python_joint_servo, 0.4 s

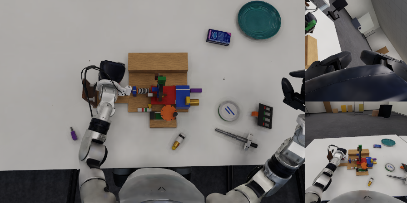R joints -16 -55 -26 -3 16 8 12, 317 -275 364, 57 82 -4, 46 -28 84, 15, tips -19 69 118, -18 99 118, -53 46 56. L joints -30 21 -27 34 68 11 -18, 412 172 28, 6 15 -99, 94 -34 1, 37, tips 9 60 125, 14 113 123, 51 52 62. Camera 147 23 832, 22 1 -98, 3 -100 0
right.servo_j([-0.283, -0.960, -0.462, -0.048, 0.279, 0.143, 0.213])
right.gripper.move(0.015)
right.move_thumb(-0.019, 0.069, 0.118)
right.move_index(-0.018, 0.099, 0.118)
right.move_middle(-0.053, 0.046, 0.056)
left.servo_j([-0.529, 0.371, -0.471, 0.600, 1.187, 0.189, -0.314])
left.gripper.move(0.037)
left.move_thumb(0.009, 0.060, 0.125)
left.move_index(0.014, 0.113, 0.123)
left.move_middle(0.051, 0.052, 0.062)

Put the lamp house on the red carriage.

right.gripper.move(0.019)
right.move_thumb(-0.019, 0.070, 0.118)
left.servo_j([-0.532, 0.353, -0.477, 0.668, 1.191, 0.180, -0.259])
left.gripper.move(0.043)
left.move_thumb(0.009, 0.061, 0.125)
left.move_index(0.014, 0.112, 0.123)
